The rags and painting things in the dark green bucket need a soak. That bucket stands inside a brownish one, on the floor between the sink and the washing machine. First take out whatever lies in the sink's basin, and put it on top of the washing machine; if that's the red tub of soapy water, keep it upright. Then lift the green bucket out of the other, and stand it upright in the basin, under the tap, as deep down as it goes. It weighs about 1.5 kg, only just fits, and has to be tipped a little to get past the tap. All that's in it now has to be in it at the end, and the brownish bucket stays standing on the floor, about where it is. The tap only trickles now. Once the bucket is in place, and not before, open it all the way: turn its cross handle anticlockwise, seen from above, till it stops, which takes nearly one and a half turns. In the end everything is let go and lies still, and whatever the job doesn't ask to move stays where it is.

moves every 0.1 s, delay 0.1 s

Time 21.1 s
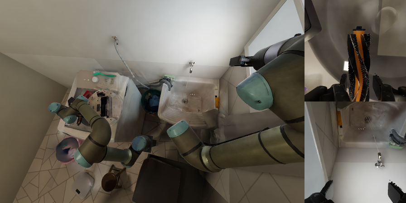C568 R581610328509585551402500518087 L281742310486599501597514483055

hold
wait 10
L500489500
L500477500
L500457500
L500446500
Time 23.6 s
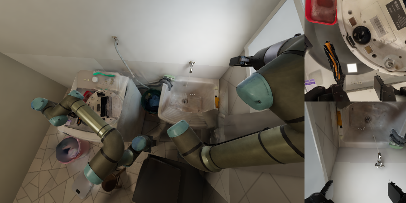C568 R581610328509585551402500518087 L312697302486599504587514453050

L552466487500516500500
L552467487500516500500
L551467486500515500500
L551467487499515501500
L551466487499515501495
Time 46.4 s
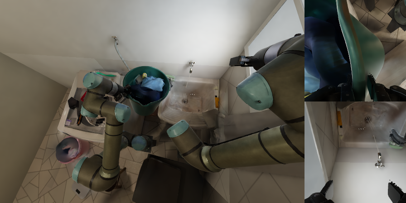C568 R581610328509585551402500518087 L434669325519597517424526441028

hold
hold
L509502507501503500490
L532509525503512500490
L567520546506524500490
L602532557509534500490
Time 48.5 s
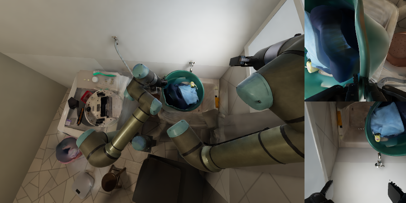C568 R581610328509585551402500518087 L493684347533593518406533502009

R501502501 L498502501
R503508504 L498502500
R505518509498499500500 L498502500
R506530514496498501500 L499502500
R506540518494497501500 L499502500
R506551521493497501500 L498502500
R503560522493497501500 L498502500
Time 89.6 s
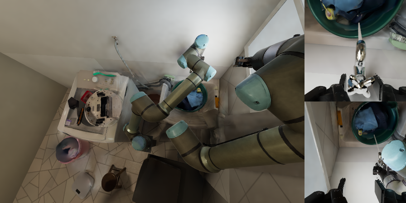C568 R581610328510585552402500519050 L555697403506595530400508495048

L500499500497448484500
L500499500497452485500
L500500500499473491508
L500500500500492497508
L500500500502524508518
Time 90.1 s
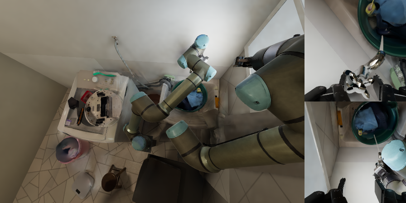C568 R581610328510585552402500519050 L555697403506595530422524442055

L501499500502542514511
L501500500503558519510
L501501500503560519500
L500501500504562520500
L500501500504561519500
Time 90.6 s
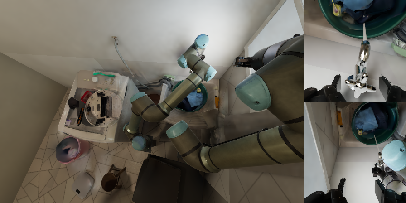C568 R581610328510585552402500519050 L555697403506595530402500518066

L500500500504561519500
L500500500503561519500
L500499500502542514490
L500501500501524508490
L501501500500503501482
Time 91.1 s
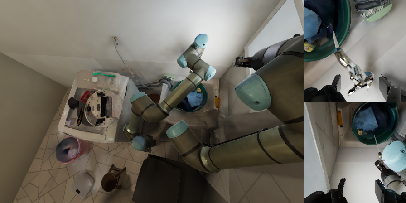C568 R581610328510585552402500519050 L555697403506595530444478580057

L501501500500498499491
L501499500499482494492
L501500499498471491500
L501501499497457487500
L501501499497452485500
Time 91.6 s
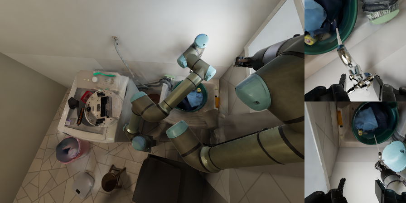C568 R581610328510585552402500519050 L555697403506595530421486560048

L501501499497446483500
L501500500497444482500
L501499500497443481500
L501498500497444482500
L500499500497448483500
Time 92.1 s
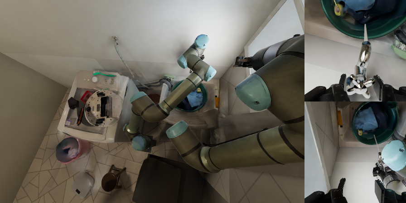C568 R581610328510585552402500519050 L555697403506595530403513478049

L500499500497451485500
L500500500499473491508
L500500500500492498508
L500500500502524508518
L500499500503542514511
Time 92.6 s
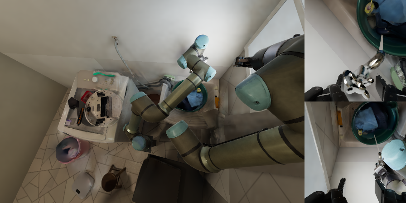C568 R581610328510585552402500519050 L555697403506595530418522447056

L501501500503558519510
L501501500503560519500
L501500500503562519500
L500501500503561519500
L500501500504561520500
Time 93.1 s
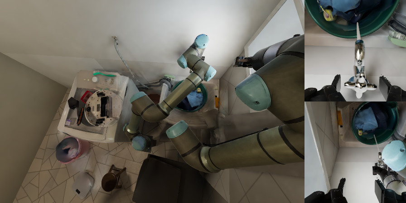C568 R581610328510585552402500519050 L555697403506595530407494537067

L500501500504560520500
L500501501503543514490
L501500500501524508490
L501501500500504501481
L501501500499497499491
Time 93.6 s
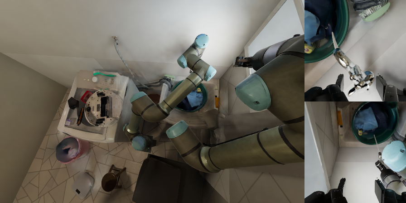C568 R581610328510585552402500519050 L555697403506595530446477581056

L501501500499482494492
L500500499498471491500
L500502500497457486500
L500501499497452485500
L501501499497446482500
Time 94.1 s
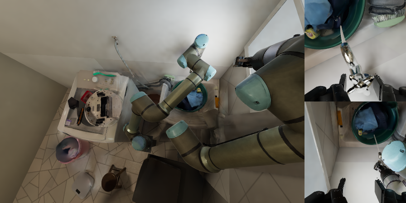C568 R581610328510585552402500519050 L555697403506595530412491546048

L501500499497444482500
L501499500497443481500
L501498500497444482500
L500498500497448484500
L500498500497451485500
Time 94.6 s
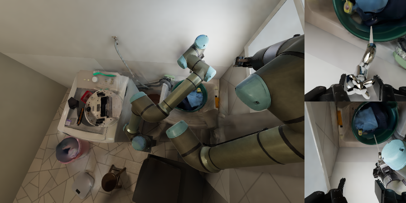C568 R581610328510585552402500519050 L555697403506595530409518462048

L500500500498473491508
L500501501500492497508
L500501501502525508518
L500499500503542513511
L500499500503558519510
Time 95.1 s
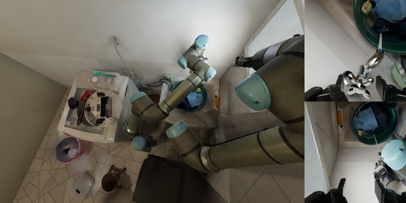C568 R581610328510585552402500519050 L555697403506595530409518462065

L500500500503559519500
L500499500504561520500
L501502500504561519500
L501500500503562519500
L500499500503561519500
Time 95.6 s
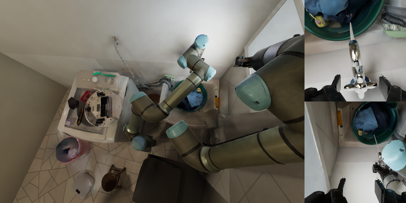C568 R581610328510585552402500519050 L555697403506595530416488554066

L500500500502542514490
L500502500502524508490
L500501500500504502481
L501501500500498499491
L501499500500495498492
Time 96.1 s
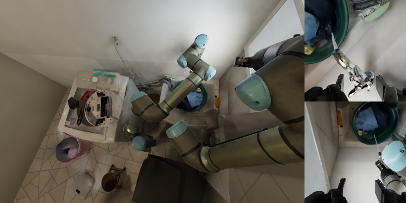C568 R581610328510585552402500519050 L555697403506595530444478580048

hold
hold
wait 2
L500500499499487496500
L500500499498473492500
L500500499497457487500
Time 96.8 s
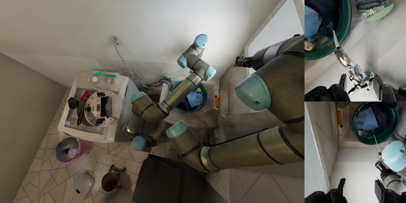C568 R581610328510585552402500519050 L555697403506595530430482570048

L500501500497452485500
L500501500497446483500
L501501500497444482500
L501500500497443481500
L501500501497444482500
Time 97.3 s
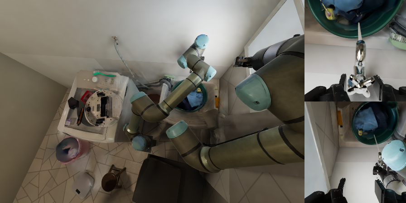C568 R581610328510585552402500519050 L555697403506595530400507495048

L500500500497448483500
L500499500497452485500
L500500501498473491508
L500500501500492498508
L500501501502524508518
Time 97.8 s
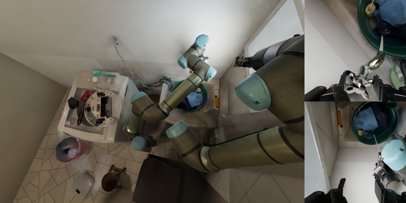C568 R581610328510585552402500519050 L555697403506595530422523442055

L500501501503542513511
L500500500503558518510
L499499500503560519500
L499499501504562520500
L500500501504562520500
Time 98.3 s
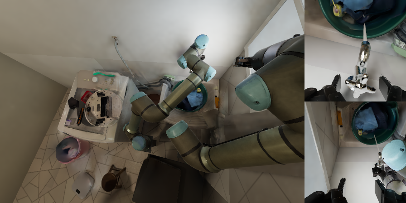C568 R581610328510585552402500519050 L555697403506595530402500518067

L500501501503561520500
L500501501503560519500
L501501501502542513490
L500502501502524508490
L500501501500504502481
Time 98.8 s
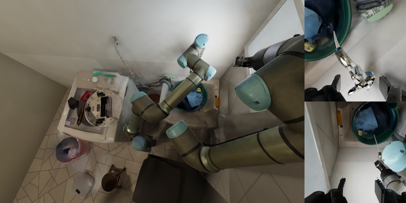C568 R581610328510585552402500519050 L555697403506595530444478580057

L500501501500497499491
L500499501499482494492
L501502499498471490500
L501502499497458487500
L501502499497452484500
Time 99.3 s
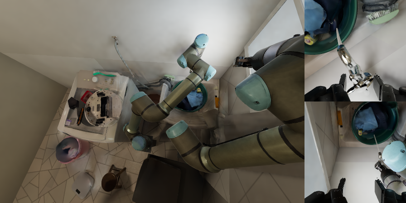C568 R581610328510585552402500519050 L555697403506595530421486560048

L501502500496446483500
L501501500497444482500
L501500501497443482500
L501500501497444482500
L500499501497448483500
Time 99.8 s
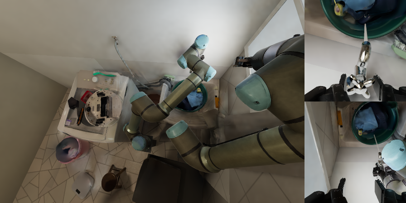C568 R581610328510585552402500519050 L555697403506595530403513478048

L500499501497452484500
L500500501499473491508
L500500501500492498508
L500500501502524508518
L500500500502542514511
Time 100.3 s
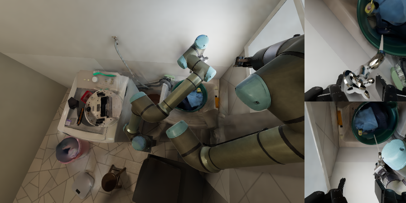C568 R581610328510585552402500519050 L555697403506595531418522447056

L500501500503558518510
L500501500503560519500
L500501501504562520500
L500500501504562520500
L500501501504561520500
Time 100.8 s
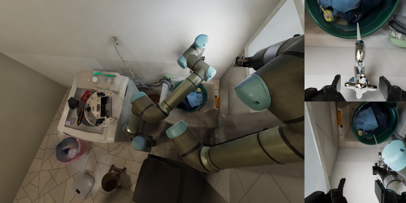C568 R581610328510585552402500519050 L555697403506595530407494537066

L500501501503560519500
L500501501502542513490
L500501501501524508490
L500501501500504501481
L500501501500497499491
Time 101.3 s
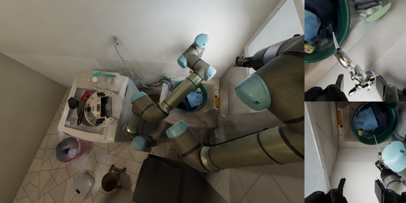C568 R581610328510585552402500519050 L555697403506595530446478581056

L501501501499477493492
L501502499497462488500
L501502499496447483500
L501502499496443481500
L501502500497444482500
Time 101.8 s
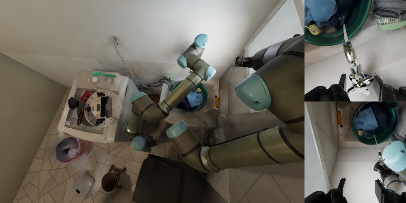C568 R581610328510585552402500519050 L555697403506595530407495537048

L500500500500500500500
L500500500500500500500
L500500500500508502500
L500502500499490497500
hold
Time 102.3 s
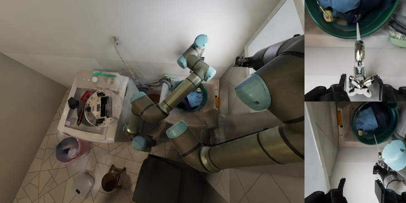C568 R581610328510585552402500519050 L555697403506595530402501519048

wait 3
L500500501500497499500
L500500501500495498500
L500500501499490497500
L500500500499488497500
L499499500499486496500
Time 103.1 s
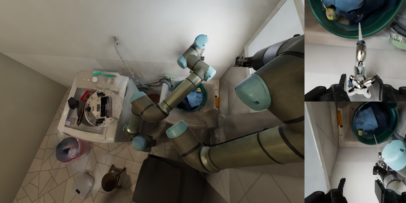C568 R581610328510585552402500519050 L555697403506595530400504509048

L500501500499485495500
L500500500499484495500
L500500500499484495500
L500499500499486495500
L500500501500488496500
